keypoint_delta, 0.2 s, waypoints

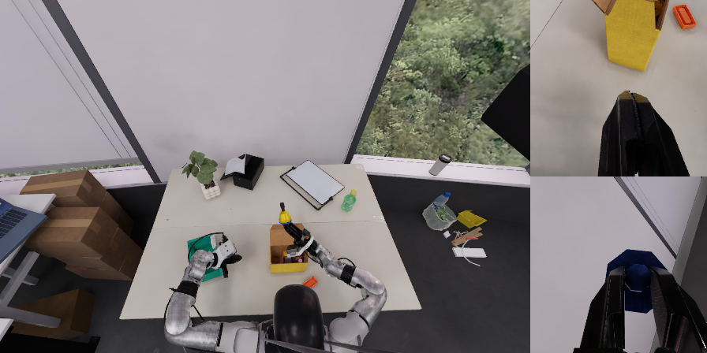R 72 755 408, -76 -36 55, -28 -58 -77, 17. L -108 867 323, 71 66 26, 37 -4 -93, 0. Camera 1039, -1 76 65, 100 1 0

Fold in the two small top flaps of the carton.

R498496509525515527535526562 L498501500495504501495503501
